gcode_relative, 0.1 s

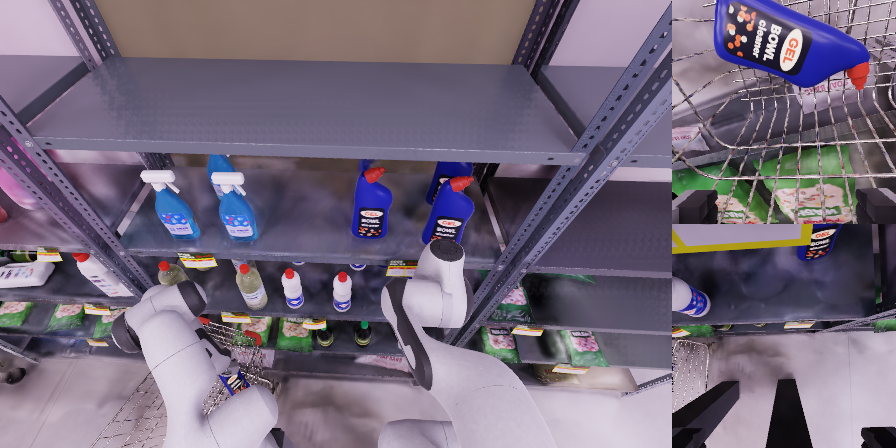R 334 -227 318, 4 0 -100, -2 -100 0, 78. L 334 463 -231, 46 -30 -83, 38 92 -12, 73. Camera -82 -20 1149, 64 4 -76, 5 -100 0

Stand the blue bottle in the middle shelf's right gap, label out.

T1 G91 G1 X0.0 Y0.0 Z0.0 A0.0 B0.0 C0.0 S78.0
T2 G91 G1 X-1.6 Y1.9 Z-7.2 A0.4 B0.5 C-0.6 S73.9
